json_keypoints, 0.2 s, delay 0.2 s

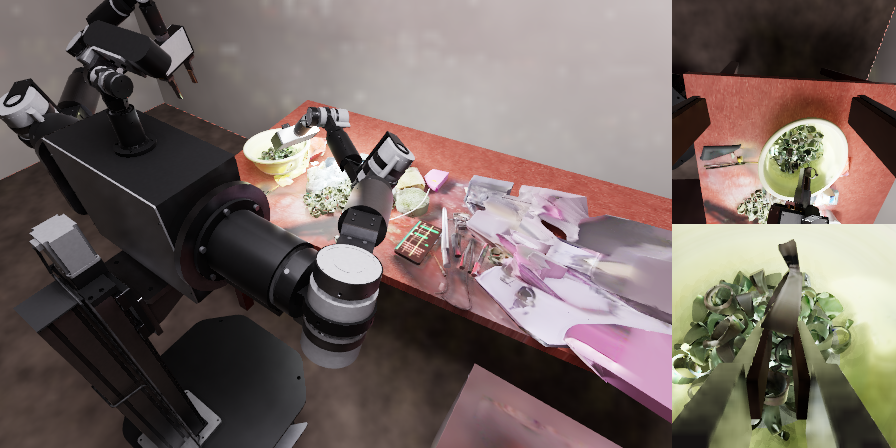R 588 205 98, 25 65 -72, 94 -35 0, 10. L 426 455 314, 21 3 -98, 96 19 21, 74. Camera -273 -624 872, 58 41 -70, 58 -82 0
{"right": {"points": [558.1, 127.0, 184.6, 573.6, 210.4, 98.3, 602.1, 199.6, 98.4]}, "left": {"points": [401.6, 451.3, 431.0, 471.5, 464.3, 323.6, 381.5, 446.0, 303.9]}}

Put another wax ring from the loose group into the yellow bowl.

{"right": {"points": [560.0, 134.7, 168.9, 580.8, 215.6, 82.3, 599.5, 208.6, 82.5]}, "left": {"points": [401.5, 451.2, 430.9, 471.3, 464.2, 323.4, 381.6, 446.1, 303.7]}}
